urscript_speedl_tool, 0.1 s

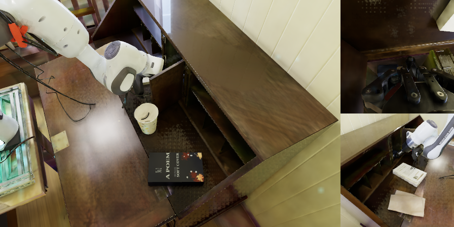R 7 749 684, 58 75 32, -38 -10 92, 18. Camera 778, 0 84 55, 100 0 0

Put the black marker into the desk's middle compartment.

speedl(in_tool([0.005, 0.001, -0.003, -0.01, 0.03, 0.00]), a=5)
rq_move(158)
